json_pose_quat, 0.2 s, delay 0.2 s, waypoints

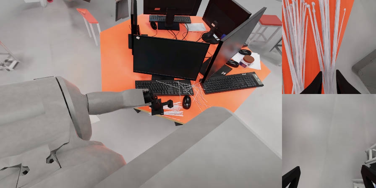R 594 -289 154, 78 -8 -63, 0 -99 13, 89. L 415 351 36, 40 -29 -87, -58 -82 0, 20. Base. Head 58 57. Camera 80 82 871, 30 47 -83, 84 -54 0
{"right": {"position": [0.594, -0.289, 0.154], "rotation": [0.058, 0.901, 0.029, 0.428], "gripper": 0.089}, "left": {"position": [0.415, 0.351, 0.036], "rotation": [0.079, 0.922, -0.291, 0.242], "gripper": 0.020}, "base": [0.000, 0.000, 0.000], "head": [1.020, 1.003]}

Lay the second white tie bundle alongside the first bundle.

{"right": {"position": [0.594, -0.289, 0.153], "rotation": [0.058, 0.901, 0.028, 0.429]}, "left": {"position": [0.419, 0.354, 0.032], "rotation": [0.082, 0.921, -0.290, 0.248], "gripper": 0.015}}
